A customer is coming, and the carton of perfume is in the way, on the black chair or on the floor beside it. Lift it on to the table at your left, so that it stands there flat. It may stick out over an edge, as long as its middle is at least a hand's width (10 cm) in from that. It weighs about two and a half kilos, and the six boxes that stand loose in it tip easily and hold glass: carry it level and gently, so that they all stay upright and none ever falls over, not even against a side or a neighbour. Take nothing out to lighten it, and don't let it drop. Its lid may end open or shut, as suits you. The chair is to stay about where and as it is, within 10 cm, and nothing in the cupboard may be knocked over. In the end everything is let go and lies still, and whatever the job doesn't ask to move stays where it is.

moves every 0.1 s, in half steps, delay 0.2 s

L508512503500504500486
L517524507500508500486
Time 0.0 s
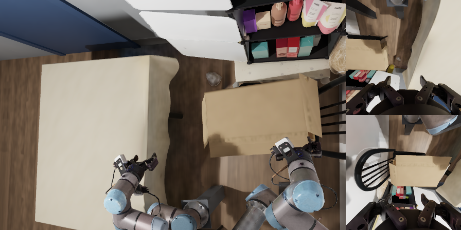C568 R514774245494587549401499488087 L361775225495588548401502487087

L540558515502520500471
L561588523502534498471
L578614532502550498465
L587634535504562499470
L587640537504572499465
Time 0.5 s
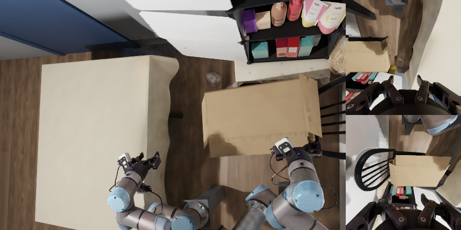C568 R514774245494587549401499488087 L365781227499587549400502494069

L583644536504576499471
L577642535504578499465
L569638534504580499471
L565638533504580499465
L560638530504580499471
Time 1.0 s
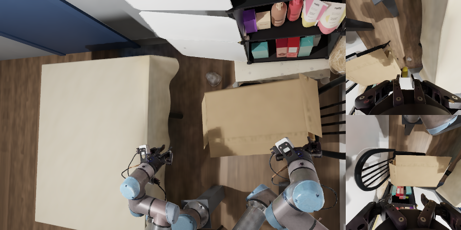C568 R514774245494587549401499488087 L378801233517586547405502530032

L556640530507580497480
L552644529507580497485
L548654528507580497494
L546662528505580497500
L538668525504576499500
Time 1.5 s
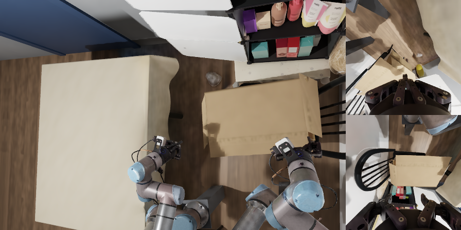C568 R514774245494587549401499488087 L387822238536585538426502567000

L533672520504570499500
L524646512504554499500
L517620507502540498500
L510580504502524498500
L506548501500514498500
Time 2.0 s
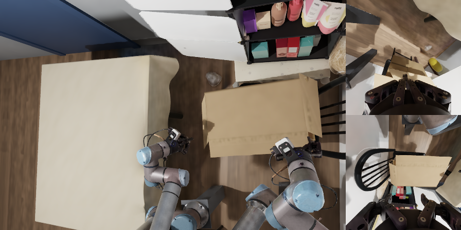C568 R514774245494587549401499488087 L393846241548584524456500590000

L502526500500508500500
L500514500
L500508500
hold
hold
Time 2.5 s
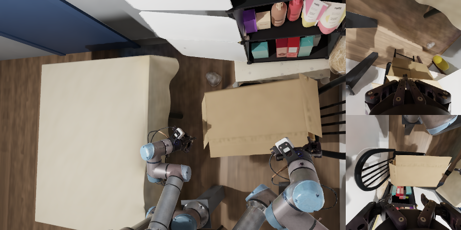C568 R514774245494587549401499488087 L394854242551584520463500593000

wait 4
L500508500501500496500
L500518500503500494500
L506540501504502489500
L510562500505502485500
L520574503507504481500
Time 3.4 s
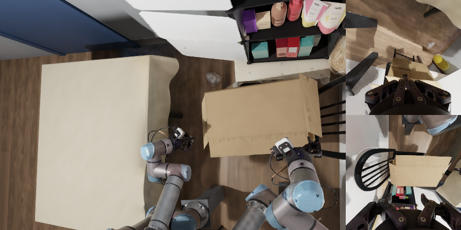C568 R514774245494587549401499488087 L394855242552583520464500593000

L527580507508504479500
L539578511508504477500
L548572514508504477500
L561556512508504475500
L571538510509502473500
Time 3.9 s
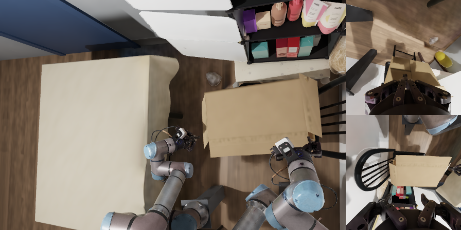C568 R514774245494587549401499488087 L396864243559578522465500594000

L580516506509502473500
L585498502509502471500
L575476499509502471500
L563460497509500469500
L547430496509500469500
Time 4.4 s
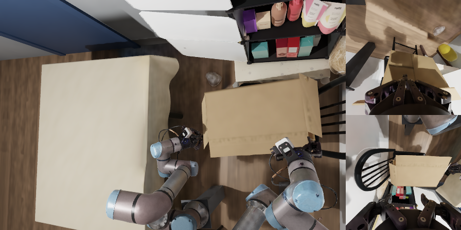C568 R514774245494587549401499488087 L407870245570567525466500594000

L535408498509500471500
L523376506508500475500
L513348516508500479500
L504330535505498485500
L499320551504496489500
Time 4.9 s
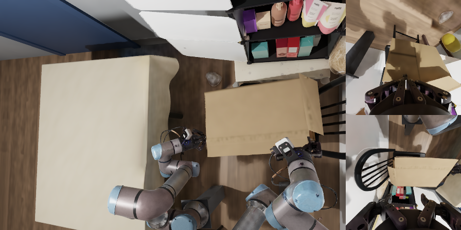C568 R514774245494587549401499488087 L414860246579555528466500594000

L496320568504492490500
L494324584503490492500
L491334602501486496500
L488342616500484498500
L487356634497478504500
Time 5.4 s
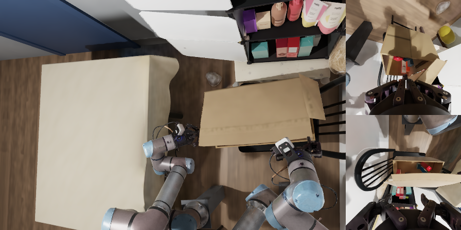C568 R514774245494587549401499488087 L415837253581550531464500593000

L485368646497472508500
L485388658494466511500
L486402668491460515500
L487424662489458516500
L488444654487458518500
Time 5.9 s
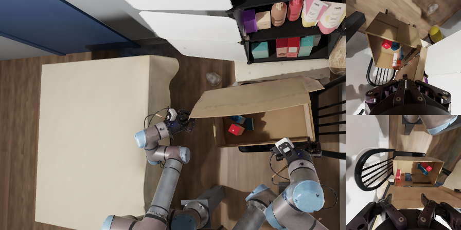C568 R514774245494587549401499488087 L412814275575552541452501588000

L491462622489466514500
L494476594490474512500
L496486560495482507500
L498494536495490505500
L501498518498494502500
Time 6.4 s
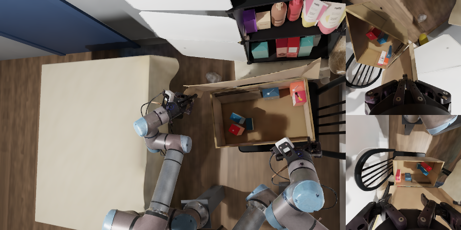C568 R514774245494587549401499488087 L410805296562560551436500577000

L503500509
L503500505
hold
hold
hold
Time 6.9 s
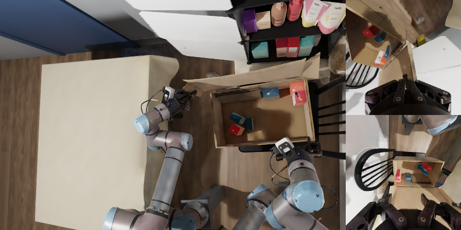C568 R514774245494587549401499488087 L410805299559561552433501575000

hold
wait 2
R505512507498500500493 L499502492500500502514
R510526512498500500493 L501502484498498502508
R525562531494500499487 L504512464493490503516
R537598547490500498487 L507522446489482504516
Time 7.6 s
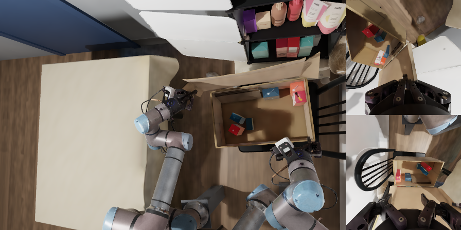C568 R515774246494587549401500488087 L410805299559561552433501575000

R552636566482500499486 L512544431483470507516
R562666579478502498487 L515560421478460510514
R565680584472502497485 L517580422472448511519
R564688586470502497487 L519594424467440515516
R561682581470502497485 L517602434463436514519
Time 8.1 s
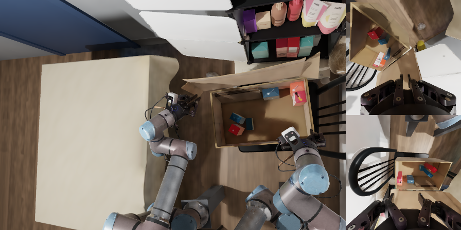C568 R521789253494590544401500488072 L412809291551567554426503567019

R556676576470502497487 L518608442463432516516
R551668570472500497486 L516612454461432516519
R546662565474500496487 L515616460463430516516
R542662562476500496492 L513622470462430518511
R539664559478500496494 L514628476460430518508
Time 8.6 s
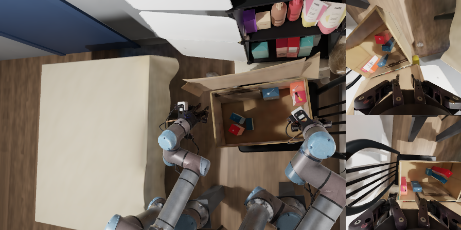C568 R530816266496595530401499489055 L415825282528580553408507538039

R533666554480502497500 L512634488463434516500
R528668549482502499500 L511634498467440515500
R518644538486502500500 L507612505474454512500
R511620528492500501500 L503590509480466509500
R505580517 L501560508489478506500
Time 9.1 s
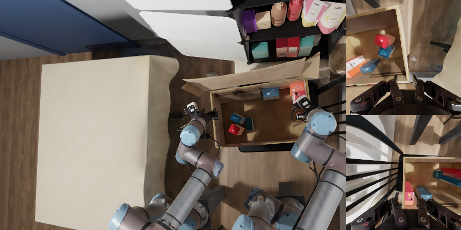C568 R536840274498598519401500490048 L418844279504591542400504502049

R503550509 L499536506493488505500
R499528504 L498520502498492502500
R500514502 L498510500
R498508500 L498504500
R498506500
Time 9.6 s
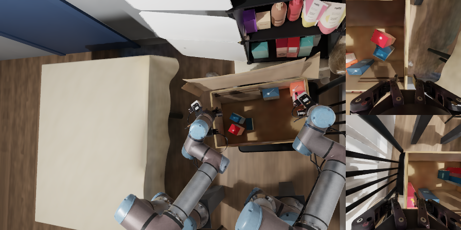C568 R537851277498599516401499490048 L418853281497593536400500491049

hold
hold
hold
hold
hold
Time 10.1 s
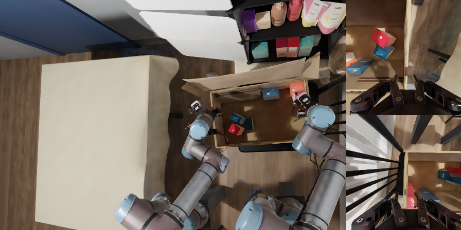C568 R537852277498599516401499490048 L418853281497593536401501490049

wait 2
R502504502 L497506506
R501512506 L496512510
R500534512 L494532521498502502500
R499552518498502498500 L493550529
R499572520 L494566537
R497584520 L495578542
R497590520 L495584542
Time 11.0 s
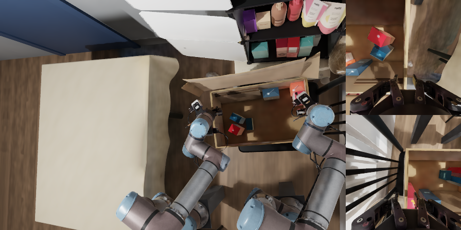C568 R537856279498599516401500490048 L417857282496594535400500490049

R497592518 L495588540
R498578514500500500489 L496574534500500500489
R498564510500500500489 L498560526500500500489
R499544506500500500475 L499540518500500500475
R499528504500500500475 L500524512500500500475
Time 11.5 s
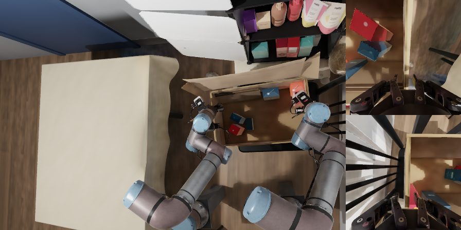C568 R536868281499599515400500490048 L416869288496594535400499491049

R500516502500500500476 L501514508500500500474
R500508502500500500478 L501508506502500500478
R500504500500500500484 L501502504502500500482
R500502500500500500487 L499500504502500500487
R500500500500500500483 L500498502500500500482
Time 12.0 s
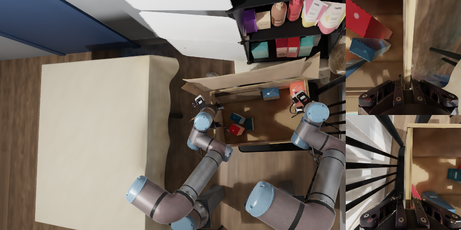C568 R536873282499599515400500490020 L416873289496594535400499491021

R500498500500500500484 L500498500500500500485
R500498500500500500488 L502498498500500498487
R500498500500500500488 L502498498500500498489
R500498500500500500488 L502498498500500498489
L502498498500500498489
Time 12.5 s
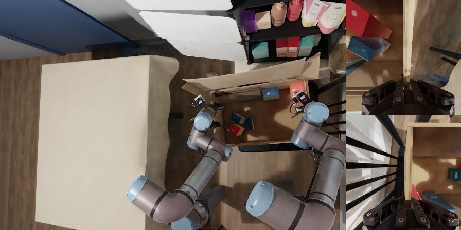C568 R536873282499599515400500490012 L416873290496593535400499490012

L502498498
L502498498
L502498498
hold
R500490500 L502492498
R500484500 L502484498
R498464500 L498466498
R496446501 L496446497
R487416502 L488416498
R478394500 L480394499
R461368493502502498490 L462368496500502500490
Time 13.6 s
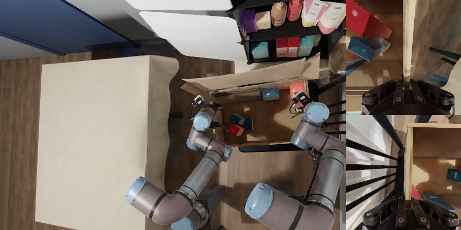C568 R536871281498599514400500490012 L416871289496594535400499490012

R447350489 L448348495
R430334482 L430332492500504500490
R417324478502504500490 L418322490
R405320474 L407318486502504498490
R395318472502504500490 L397318485502506498490
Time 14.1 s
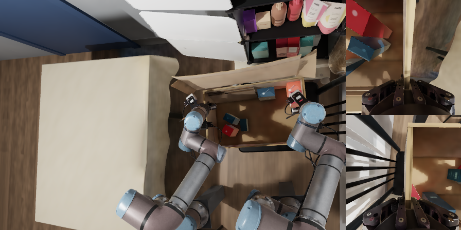C568 R530852279499599514400500491012 L409852289496594535400499491012

R388320469502504498490 L389320483
R382322468502504498490 L383322482
R376326467504506499490 L378326479500504498490
R372330466504506499490 L374330479500504500490
R366334465 L368334478502504500490
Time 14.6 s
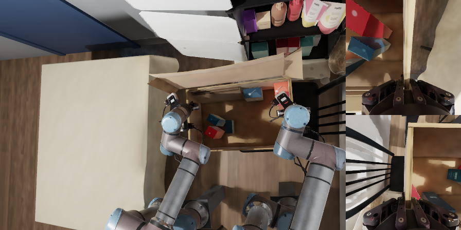C568 R516829275499599514400500493012 L396829287497594535400499493012

R362338464 L364338477502504500490
R356344463502504500490 L356344475
R350348462 L352348475502504498490
R344356463 L344356473
R338364464 L338364472502504498490
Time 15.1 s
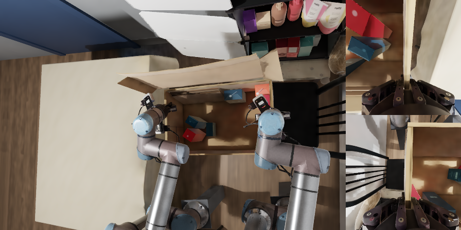C568 R496805270500599515400500495012 L376805284498594535400499495012

R331374465502504500490 L330374471
R325386466 L324384472
R319400467 L318398471
R313410468 L312410470
R306422469 L306422469
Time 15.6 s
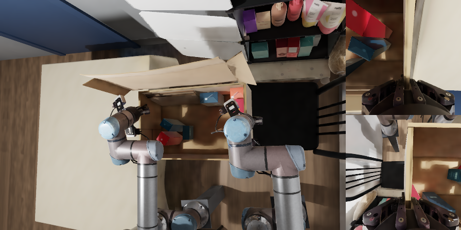C568 R468784264500599515400500497012 L349784281499594535400500498012

R303432468 L303434468
R300444470 L299446468
R298454472 L297454467
R296464473 L292464469
R295472475 L292472469
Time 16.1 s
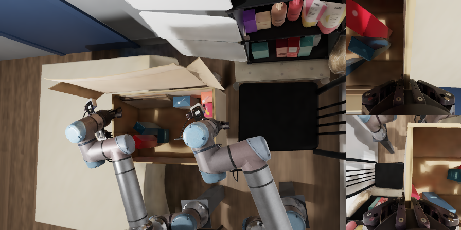C568 R439774259500599515400500498012 L320774277499594535400500498012

R293480475 L290480468
R293486475 L290486468
R293494477 L291494466
R293500477502498500490 L291500466
R295508479 L291508466
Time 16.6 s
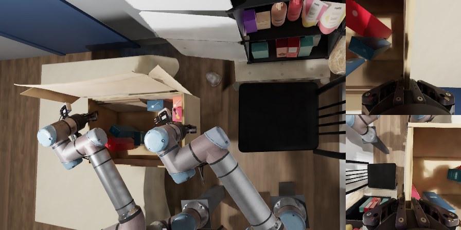C568 R408770256500599515400500498012 L289771273499594535400500498012

R295514479 L292514469
R300524480 L298522470
R306532481 L304530471500498502490
R326540483 L324538474
R344546486 L342546475
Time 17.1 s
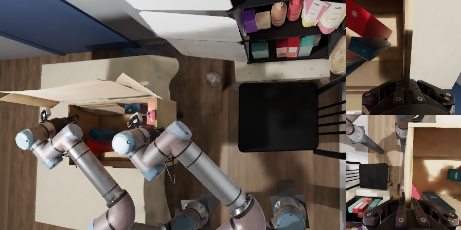C568 R377773252500599515400500497012 L258773269499594535400500498012

R376550489 L373548480
R402550493 L399550485
R432542496 L429542490
R454534498 L453534492
R473522502 L470520495
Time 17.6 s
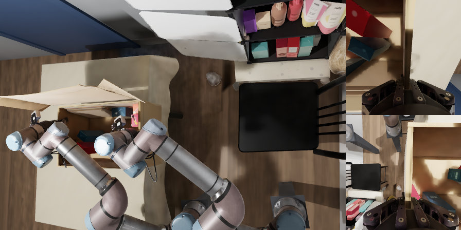C568 R355781250500599515400501497012 L236781266499594535400500497012

R486510502 L482508497
R493502503 L490500498
R496498501 L494496497
L496494497
L498492498
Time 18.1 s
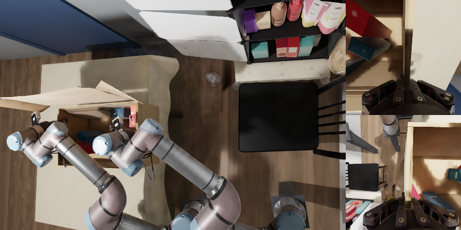C568 R351784250500599515400500497012 L231785265499594535400500497012

R500496502 L498492498
R502496502 L498492498
R502496502 L498494498
R502498502502498500490 L498494498
L499496496504498501490
R502500500504498501490 L499498496
R502498498 L501498496
R502494498 L501490494
R502496498 L501492496
R502496500 L501494496
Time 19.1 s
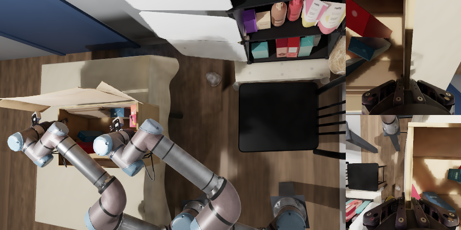C568 R350786250500599516400501496012 L231786265499594535400500497012

R502498500 L501494496
L501496496
R502498500 L501496496
R502498500 L501496496
R502496500 L500494498
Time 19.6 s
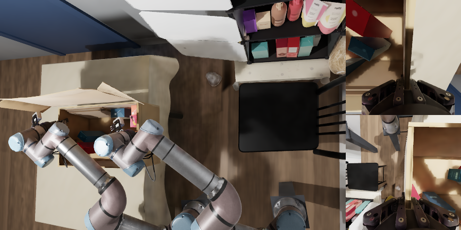C568 R350787250500599516400501496012 L231787265499593536400500497012

R502496500 L500494498
R502496500 L500494498
R502496500 L500494498
R502498500 L500496498
R502498502 L501498496
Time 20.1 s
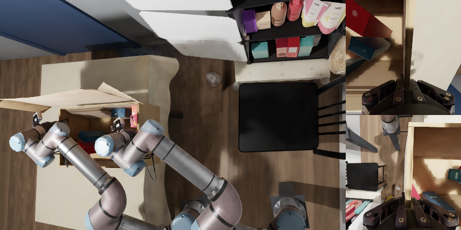C568 R350788250500599516400501496012 L231788265499593536400500497012

R502500502 L501500496
hold
R500500500 L500500500
hold
hold
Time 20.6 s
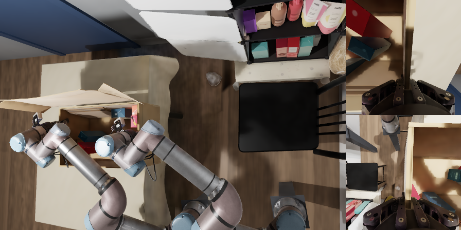C568 R350788250500599516400500496012 L231788265498593536400499496012

hold
R500502500 L500502500
R500504500 L500504500
R500504500500500500514 L500504500500500500514
R500506500498500500512 L500506500500500500513
R502504500498500500527 L500504498500500500528
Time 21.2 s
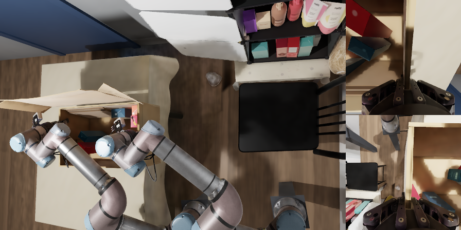C568 R350788250499599517400500496012 L231788265498593536400499496012

R502504500498500500527 L500504498500500500528
R500492500500500500531 L503494494498500500534
R500480498500500500523 L502480490500500500523
R499446492503500505513 L504448478502500502515
R498414487507500509509 L503416468507500507509
